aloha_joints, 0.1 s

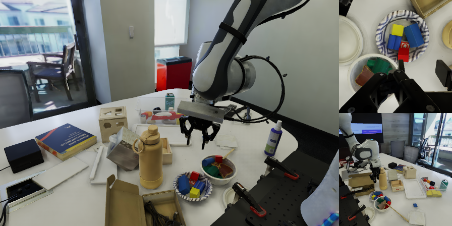R joints 2 7 6 -155 13 163 56, 407 60 215, 1 8 -100, 87 50 5, 50. Camera 31 519 634, 67 -59 -46, -65 -76 3
[0.038, 0.127, 0.101, -2.703, 0.221, 2.840, 0.978, 0.56]

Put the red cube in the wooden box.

[0.007, 0.298, 0.107, -2.668, 0.251, 2.984, 0.991, 0.56]
